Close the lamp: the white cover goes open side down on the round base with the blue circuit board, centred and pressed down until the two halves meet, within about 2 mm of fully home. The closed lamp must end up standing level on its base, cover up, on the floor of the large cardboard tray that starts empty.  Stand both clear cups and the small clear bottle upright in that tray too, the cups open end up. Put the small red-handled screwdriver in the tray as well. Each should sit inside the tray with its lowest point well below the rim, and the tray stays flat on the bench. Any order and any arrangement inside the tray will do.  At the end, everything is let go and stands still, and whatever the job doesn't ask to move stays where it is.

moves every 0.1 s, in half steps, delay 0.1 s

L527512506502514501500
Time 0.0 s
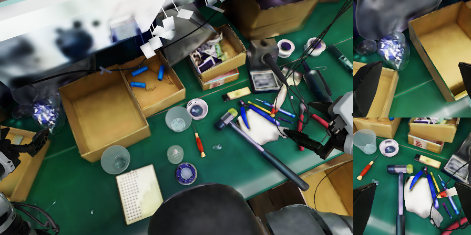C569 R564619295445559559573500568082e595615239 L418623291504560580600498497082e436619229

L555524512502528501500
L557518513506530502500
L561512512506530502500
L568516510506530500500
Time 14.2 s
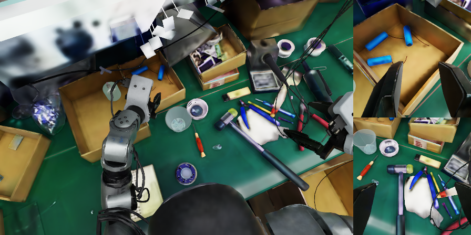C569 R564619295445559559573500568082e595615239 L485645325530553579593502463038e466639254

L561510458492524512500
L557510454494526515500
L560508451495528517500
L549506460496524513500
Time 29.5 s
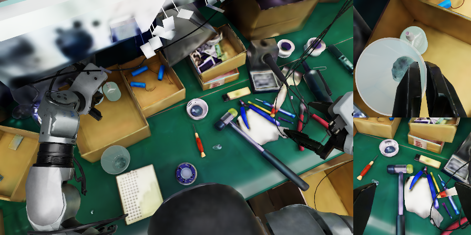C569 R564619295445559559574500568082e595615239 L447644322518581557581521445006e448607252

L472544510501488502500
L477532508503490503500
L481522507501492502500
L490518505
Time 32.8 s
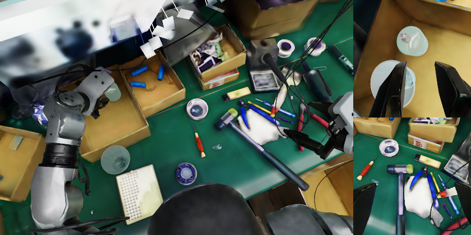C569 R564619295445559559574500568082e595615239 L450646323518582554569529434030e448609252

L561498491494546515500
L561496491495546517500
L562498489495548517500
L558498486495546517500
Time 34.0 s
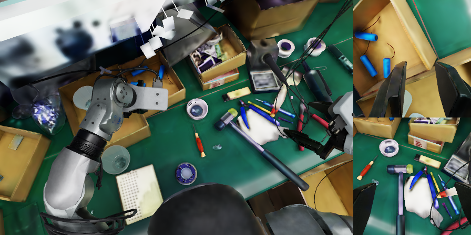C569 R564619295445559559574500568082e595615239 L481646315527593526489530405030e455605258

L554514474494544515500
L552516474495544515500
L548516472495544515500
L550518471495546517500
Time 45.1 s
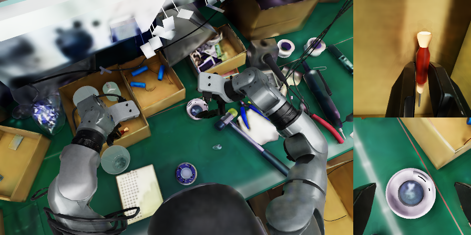C569 R514656321433574504507502600082e569622281 L456667299510599494551490415013e456606259

L498496501
hold
hold
L498500499500498500515
L498500499500498500515
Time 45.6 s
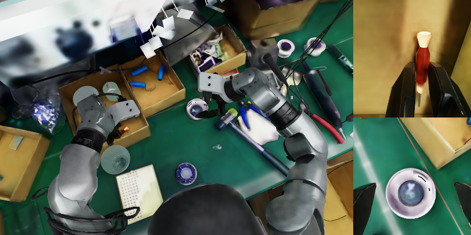C569 R514656321433574504507502600082e569622281 L456667300510599494551490415014e456606259

L500500500500500500511
hold
hold
hold
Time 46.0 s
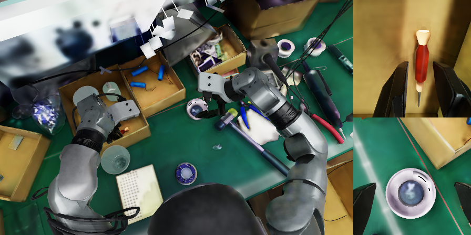C569 R514656321433574504507502600082e569623281 L456667300510599494551490415026e456606259

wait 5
R499518498
R499530496
R498536493
R499532496
R499528496
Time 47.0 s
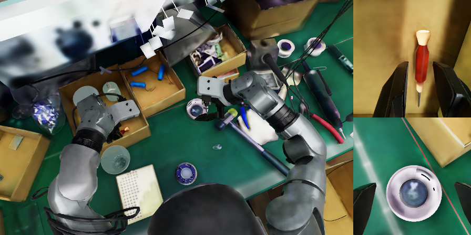C569 R514660320433574503507502600082e569625280 L456667300510599494551490415026e456606259

R501526498
R501524498
R501522498
R501522498
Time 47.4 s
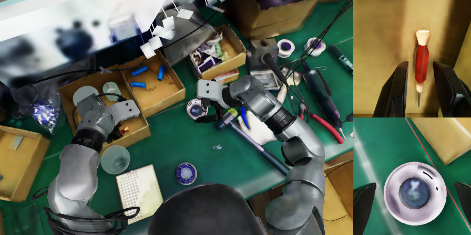C569 R514663320432574504507502600082e569626280 L456667300510599494551490415026e456606259

R501522498
R501522496
R501516496500500500492
R501512496500500500492
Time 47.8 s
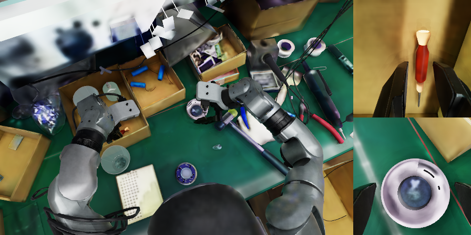C569 R514665320432574504507502600080e569627279 L456667300510599494551490415026e456606259

R501508498500500500484
R501506498500500500484
R501506498500500500484
R501506498498500499484
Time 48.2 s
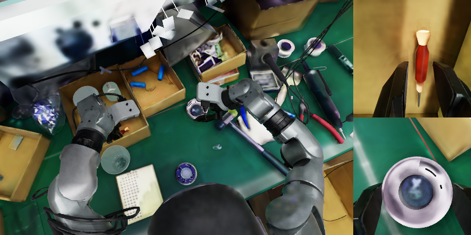C569 R514666320432573504507501600064e569628279 L456667300510599494551490415026e456606259

R501506498498500499492
R501506498499500498492
R501506498499500498492
R501504498
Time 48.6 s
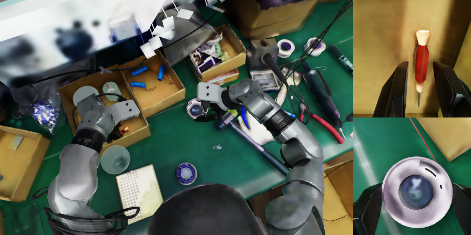C569 R514666320432573504507501600064e569628279 L456667300510599494551490415026e456606259

R501504498
R501504498
R501504498
R501504498
R501504498
R501504498
R501504498
R501504498
R501504498
R501504498
R501504498
R501484498505498504490 L500472500501498498500
R499462498510496507490 L500444500502498494500
R493450496520490516490 L506426500505496483500
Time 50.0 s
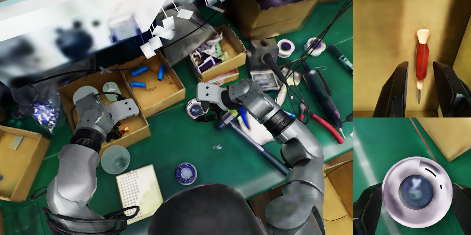C569 R514666319433574504506500600064e570628279 L456664300510599496552491415026e456604258

R488442498530486526490 L513426498507494471500
R487456500525488520490 L515450500505498476500
R485452500529488521490 L525452505508498473500
R483448495532486524490 L535446510511496470500
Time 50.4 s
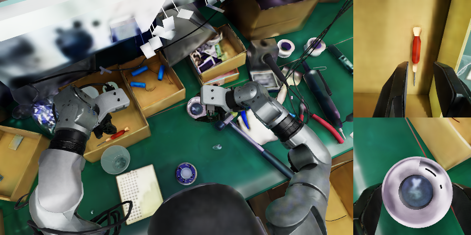C569 R513660319426566509501488599064e574628276 L456652300522597500553488416026e453599255

R484444489538484528490 L548440512514496460500
R483434489541482529490 L559446513514498458500
R486434483541484529490 L567456507511500457500
R489434480541484529490 L572462503506502458500
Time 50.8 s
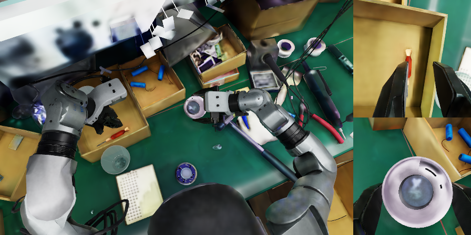C569 R511654317416553514497470595064e577630271 L464643303542590508552483416026e452597253

R493434475543484530490 L572470496502504457500
R493432473543484530490 L570474489500506456500
R496432465543484530490 L563478483499508456508
R496432463541484529490 L563478479496510457508
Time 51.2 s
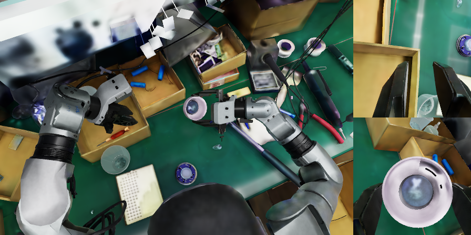C569 R510645312408535517496448586064e580633266 L475637302563577509546473415028e450597252

R500432458541484529490 L559478478496510457513
R500434456541486529490 L559478476496512457510
R504436451541486529490 L557474475496512457515
R505436449541486529490 L556472473496512457510
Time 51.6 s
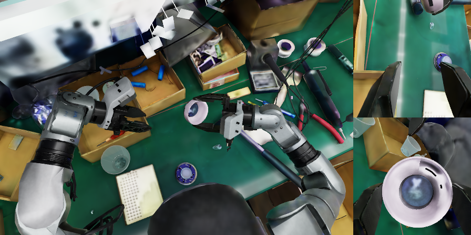C569 R509636306402516516500430572064e581635261 L484634298580560504534461414044e448600251

R506438445541484529490 L554468474497512455515
R506440443541484529490 L554466474497512455511
R507444442541484529490 L551462476497512455517
R507448442540486528490 L547460474497512455512
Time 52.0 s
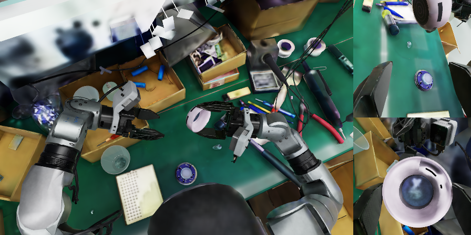C569 R510626298401496509509416554064e581638257 L492630294592539497518452414063e446604250

R508450440540486527490 L543458475499512456516
R508452440538486526490 L539454474498512458511
R506456439538486526490 L536452471497512455506
R505458441538486528490 L532454470497512455500
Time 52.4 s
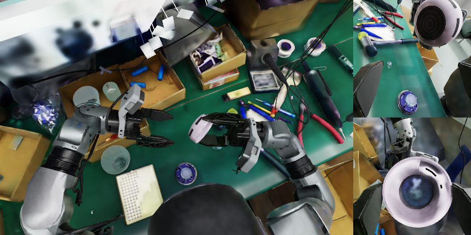C569 R510617288402478499520408535064e579642254 L499625290598516491501447415081e446607250

R503462440538484526490 L528454469497512455500
R503464440538484526490 L524452469496514457500e499542498
R504478459525488516490 L519456472497514460500e501546498
R502490478512494508490 L513460477498512466500
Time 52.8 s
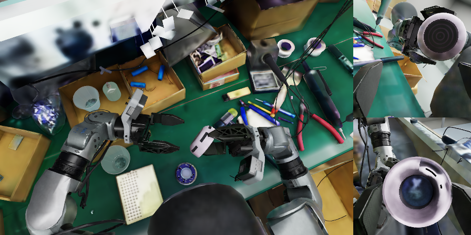C569 R510611280407465486533407517064e574645254 L503619286598491485482446418081e445612249

R503496490 L510464480502510473500
R502496492 L507474483500508479500
R502498492 L506478487499508481500
R502498494 L504480487499508481500e506530500
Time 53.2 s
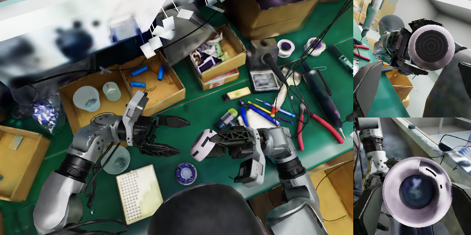C569 R510610278408464484534407514064e574646254 L504615283596479481472449419081e445617249

R501498496 L504478487498508479500e508536500
L502478488499506481500
L502478488501506484500
L501486490502506488500
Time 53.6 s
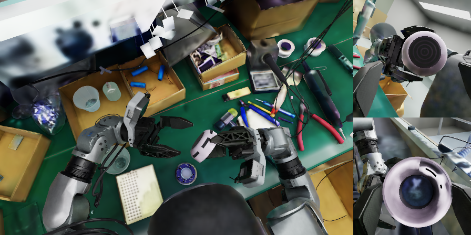C569 R511609278408464483534407514064e574646254 L505612282592469478465451420081e446621249

L501488490501504490500
L500490494500502494500
L500492494
L499494496
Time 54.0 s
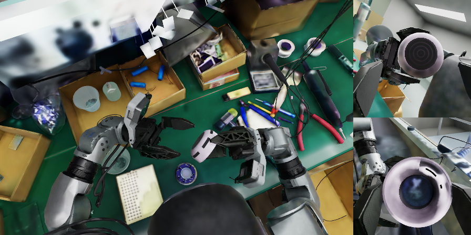C569 R511609278409463483535407514064e574646254 L505612281591466477462452421081e447622249

L499494496
L501496498
hold
hold
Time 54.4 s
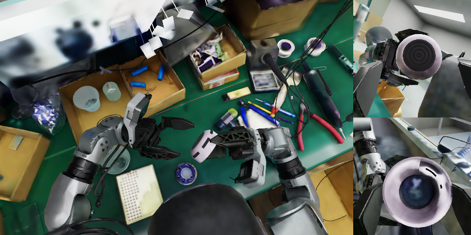C569 R511609278409463483535407514064e574646254 L505611281591465476461453421081e447622249

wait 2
L516498494
L528496490
L534494485
L521494492
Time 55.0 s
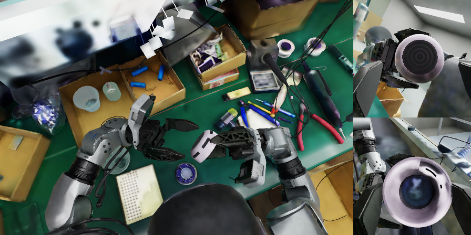C569 R511609278409463483534407514064e574646254 L508611280591465477461452422081e447623249

L519494493e510522503
L518496495e512524503
L517498492
L514496494
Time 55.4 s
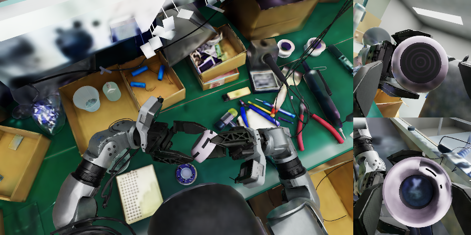C569 R511609278409463483534407514064e574646254 L511610278590463476460452422081e448626249

L516498494
L518498495
L514498496e512518503
L507498496502500499460e510516501
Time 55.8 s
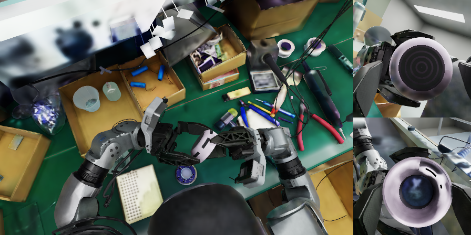C569 R511609278409463483534407514064e574646254 L514609278590464476461452421081e449627249

L502502499502500501460
L500502500503500503460
L501500498502502501460
L501500498502502501460
